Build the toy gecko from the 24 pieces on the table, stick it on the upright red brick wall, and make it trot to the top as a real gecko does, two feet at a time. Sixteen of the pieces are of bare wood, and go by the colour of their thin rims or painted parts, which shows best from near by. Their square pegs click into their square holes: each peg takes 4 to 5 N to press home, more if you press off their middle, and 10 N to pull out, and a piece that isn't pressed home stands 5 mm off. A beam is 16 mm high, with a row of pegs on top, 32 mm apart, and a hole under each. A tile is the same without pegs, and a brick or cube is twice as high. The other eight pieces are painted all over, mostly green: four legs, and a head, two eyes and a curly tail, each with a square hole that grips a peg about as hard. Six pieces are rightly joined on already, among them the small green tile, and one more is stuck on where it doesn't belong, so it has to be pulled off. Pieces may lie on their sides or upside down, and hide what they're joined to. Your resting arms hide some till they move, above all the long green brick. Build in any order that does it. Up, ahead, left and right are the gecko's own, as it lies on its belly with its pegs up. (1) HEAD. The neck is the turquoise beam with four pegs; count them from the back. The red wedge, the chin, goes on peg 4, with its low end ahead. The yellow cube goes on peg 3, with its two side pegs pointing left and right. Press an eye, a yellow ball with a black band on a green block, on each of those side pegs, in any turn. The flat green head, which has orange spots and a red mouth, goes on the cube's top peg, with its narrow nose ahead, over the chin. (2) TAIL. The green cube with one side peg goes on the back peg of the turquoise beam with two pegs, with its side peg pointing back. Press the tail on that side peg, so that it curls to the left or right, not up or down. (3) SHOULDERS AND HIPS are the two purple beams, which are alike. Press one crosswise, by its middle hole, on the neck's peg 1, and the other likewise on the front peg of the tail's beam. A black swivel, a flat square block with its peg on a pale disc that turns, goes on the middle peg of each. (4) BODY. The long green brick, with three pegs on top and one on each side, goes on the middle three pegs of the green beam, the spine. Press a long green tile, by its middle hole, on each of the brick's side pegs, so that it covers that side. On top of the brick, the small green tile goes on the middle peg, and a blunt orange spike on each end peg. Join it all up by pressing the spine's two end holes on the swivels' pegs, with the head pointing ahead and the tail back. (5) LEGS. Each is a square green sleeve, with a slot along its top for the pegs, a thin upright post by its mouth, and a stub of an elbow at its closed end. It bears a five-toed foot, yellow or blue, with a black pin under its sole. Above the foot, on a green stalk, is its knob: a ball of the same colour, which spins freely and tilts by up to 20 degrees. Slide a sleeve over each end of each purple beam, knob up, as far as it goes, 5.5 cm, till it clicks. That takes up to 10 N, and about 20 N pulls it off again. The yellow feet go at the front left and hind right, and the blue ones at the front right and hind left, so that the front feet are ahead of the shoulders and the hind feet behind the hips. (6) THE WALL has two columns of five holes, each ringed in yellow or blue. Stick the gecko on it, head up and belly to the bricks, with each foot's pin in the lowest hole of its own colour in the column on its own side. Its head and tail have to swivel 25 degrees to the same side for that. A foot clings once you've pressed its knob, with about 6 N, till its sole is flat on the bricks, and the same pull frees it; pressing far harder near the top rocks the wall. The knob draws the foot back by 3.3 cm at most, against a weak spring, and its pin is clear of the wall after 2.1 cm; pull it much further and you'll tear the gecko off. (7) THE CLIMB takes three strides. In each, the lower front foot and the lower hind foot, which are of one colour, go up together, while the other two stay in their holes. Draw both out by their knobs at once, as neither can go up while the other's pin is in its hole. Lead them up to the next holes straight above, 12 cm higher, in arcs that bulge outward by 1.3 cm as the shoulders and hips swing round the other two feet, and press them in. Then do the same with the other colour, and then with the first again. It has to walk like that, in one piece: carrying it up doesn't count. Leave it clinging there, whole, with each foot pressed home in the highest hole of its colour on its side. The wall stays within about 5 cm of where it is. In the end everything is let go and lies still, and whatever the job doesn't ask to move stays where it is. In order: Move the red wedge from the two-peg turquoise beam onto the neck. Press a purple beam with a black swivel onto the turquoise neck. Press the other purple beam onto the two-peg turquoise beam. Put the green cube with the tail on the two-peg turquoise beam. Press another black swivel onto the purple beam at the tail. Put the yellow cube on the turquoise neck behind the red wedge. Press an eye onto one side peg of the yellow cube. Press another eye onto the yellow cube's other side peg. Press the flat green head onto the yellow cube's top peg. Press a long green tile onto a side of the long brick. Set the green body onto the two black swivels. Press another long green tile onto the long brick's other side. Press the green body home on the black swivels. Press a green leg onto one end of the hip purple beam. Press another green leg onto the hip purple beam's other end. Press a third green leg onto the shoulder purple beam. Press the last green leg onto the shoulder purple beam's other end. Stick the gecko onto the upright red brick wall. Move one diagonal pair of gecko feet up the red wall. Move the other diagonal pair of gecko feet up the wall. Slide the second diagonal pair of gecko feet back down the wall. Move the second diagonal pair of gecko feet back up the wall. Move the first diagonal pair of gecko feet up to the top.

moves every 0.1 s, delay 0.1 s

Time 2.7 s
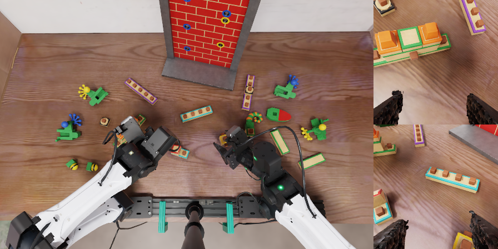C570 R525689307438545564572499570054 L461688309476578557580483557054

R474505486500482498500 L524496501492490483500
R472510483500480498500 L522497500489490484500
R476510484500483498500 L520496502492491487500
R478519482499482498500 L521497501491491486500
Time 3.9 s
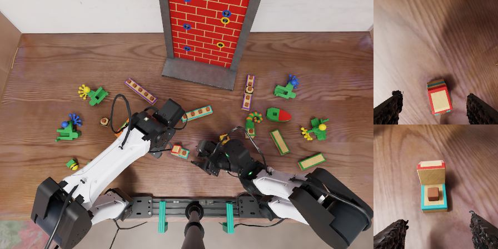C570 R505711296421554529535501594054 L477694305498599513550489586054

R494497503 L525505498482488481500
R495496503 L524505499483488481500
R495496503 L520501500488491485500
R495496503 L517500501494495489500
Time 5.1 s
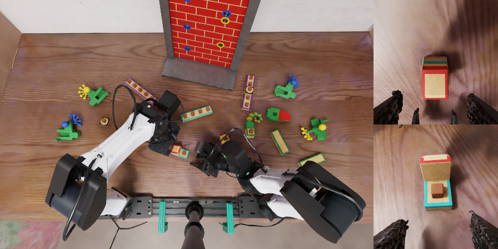C570 R504711296421554529535501594054 L484701304517598494536500593054

R496495504 L503502499
R496495503 L503502499
R496495503 L503502499
R496495504 L503502499
R496495504 L503502499
R496495504 L503501500
R496495504 L503501500
R496495503 L502501500
R497496503 L502501500
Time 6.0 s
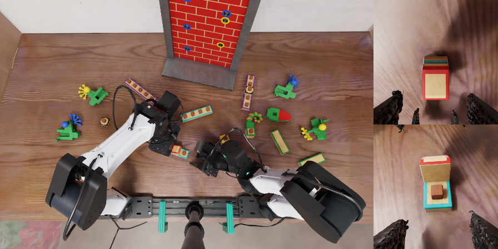C570 R504710297421554530536501593054 L484701304518598493535500594054

R498498502 L502501500
R498498501 L502501500
R498498501 L502501500
R498498501 L502501500
R498498502
R498498502
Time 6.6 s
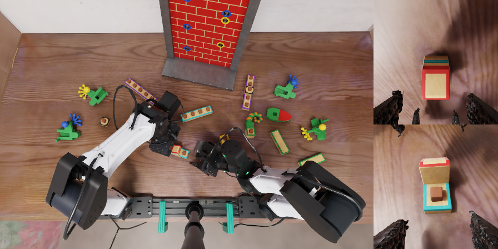C570 R504710297421554530535501593054 L484702304518598493535500594054

R498498501
R498497502
R498497502
R498497502
R492500503 L503510500
R487502505501498501500 L506520499500498500500
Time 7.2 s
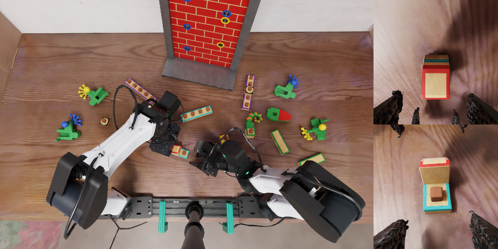C570 R503710297421553530535500594054 L485702304519598493535500594054

R490504504 L503519495
R491506503 L502519492497499502500
R490505502 L503517495
R490505502 L503517494
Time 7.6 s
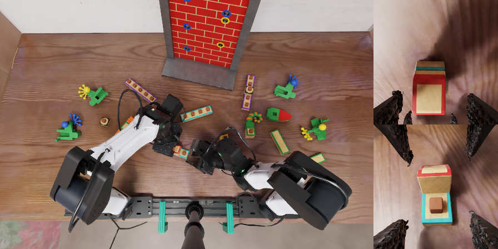C570 R500712298420553529534500594054 L487708305520598494533499594054

R491506503 L501515493
R491506504 L501512494
R492506504 L500510495
R494505503 L500508495
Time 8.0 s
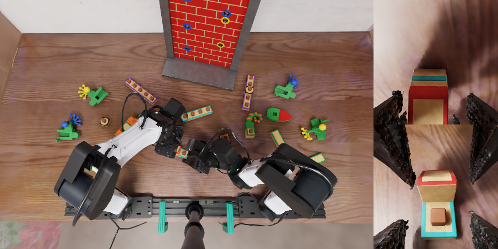C570 R497714299420553528533500594054 L488712304520598494533500594054

R494504502 L500506496
R493505502 L499504496
R493505503 L499503496
R495504503 L499502496
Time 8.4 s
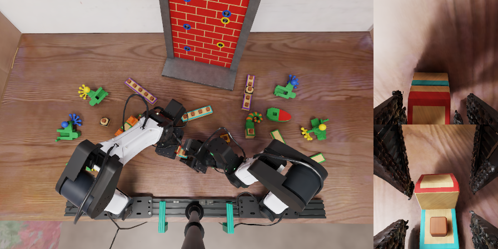C570 R494715300420553528533500594054 L488714304519598493533500594054

R497503501 L499502497
L499502497
L499502497
L499502497
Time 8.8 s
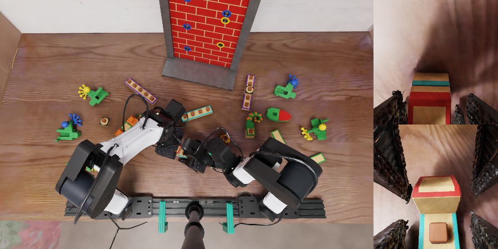C570 R493716300420553528533500594054 L488714304519598493533500595054

L499502497
L499501497
L499501498
hold
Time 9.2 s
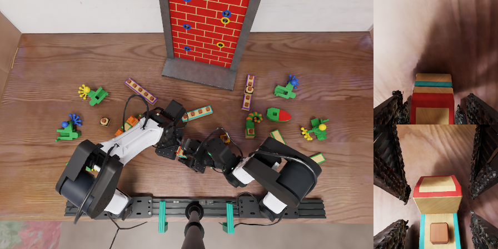C570 R493716300420553528533500594054 L488714303519598493533501594054

hold
hold
R500500500500499500467 L500500500500500500467
R500500500500499500467 L500500500500500500467
R501500500500499500486 L500500500500500500485
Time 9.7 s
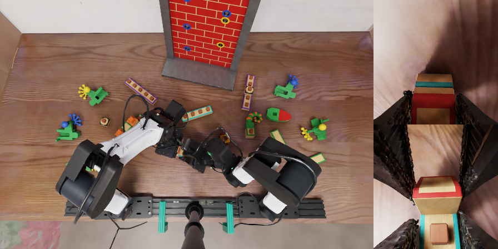C570 R493716301420553528534500594034 L488714303519598492533501594034

R501500500500499500491 L500500500500499500491
R501500500500500500491 L500500500500499500491
R501500500500500500491 L500500500500499500491
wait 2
R509513495496500495490 L502496502501499499490
R516525490492501490490 L504492504502499498490
R517527488492501489490 L505491504502499498490
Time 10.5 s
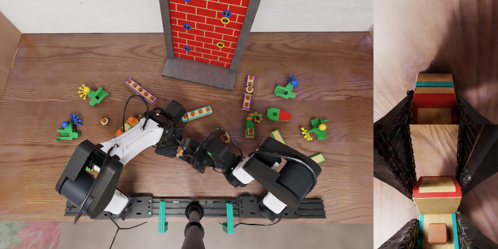C570 R493716301420553528534501594031 L487714303519598492534501594031

R525537483489501485490 L507487506503499496490
R533548476485502481490 L510483507503500495490
R535550475485502480490 L510482508504500495490
R544559468482502476490 L513478510505500493490
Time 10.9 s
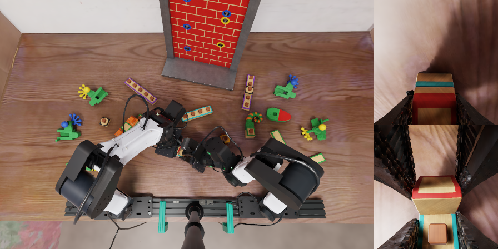C570 R493716301421555528534501594031 L487714303519598492533501594031

R543555469483502478490 L513478510505500493490
R542554470484502479490 L513479510505500493490
R541553470484502479490 L513479510505500493490
R541553470484502479490 L513479510505500493490
